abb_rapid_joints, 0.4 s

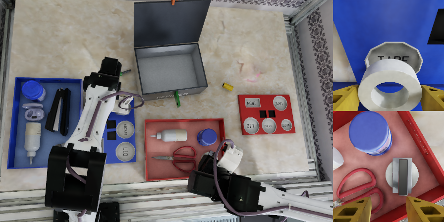R joints 73 87 61 -65 24 104, 139 -90 104, 40 -15 -91, -50 -87 -8, 34. L joints -8 110 77 -59 -14 78, 337 281 47, 0 25 -97, -100 -2 0, 57. Camera 153 202 860, 20 -19 -96, -5 -98 19
T_ROB_R: MoveAbsJ [72.7,86.6,60.6,-65.3,24.3,103.7], vmax, fine, tool0;
T_ROB_R: g_MoveTo 34.0;
T_ROB_L: MoveAbsJ [-8.4,109.7,76.5,-59.5,-13.5,77.8], vmax, fine, tool0;
T_ROB_L: g_MoveTo 57.3;

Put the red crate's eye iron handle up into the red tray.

T_ROB_R: MoveAbsJ [72.6,86.9,59.9,-68.5,24.5,103.2], vmax, fine, tool0;
T_ROB_R: g_MoveTo 34.9;
T_ROB_L: g_MoveTo 16.1;
